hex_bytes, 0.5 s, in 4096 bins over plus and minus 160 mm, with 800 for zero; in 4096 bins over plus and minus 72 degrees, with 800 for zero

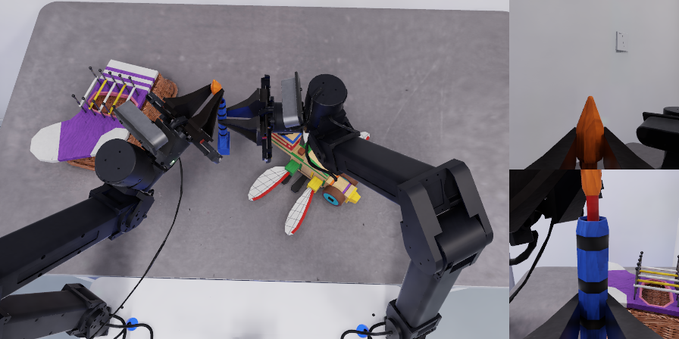R -54 598 360, -100 -2 -1, -1 1 100, 16. L -64 512 356, 67 -30 68, 71 -1 -70, 15. Camera 824, 0 92 39, 100 0 0

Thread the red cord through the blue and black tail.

800800800800800800FFF7927F67F48037FB801FFF
